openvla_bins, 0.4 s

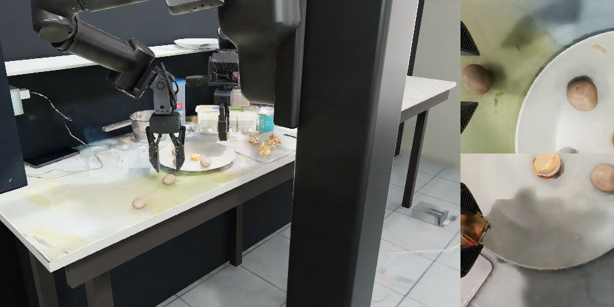R -21 -60 1402, 0 93 36, 16 -36 92, 29. L -177 41 1176, 0 93 36, 100 0 2, 48. Camera 517, 1 -93 -36

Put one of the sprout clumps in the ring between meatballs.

103 138 123 128 128 128 53 128 127 129 128 128 129 120
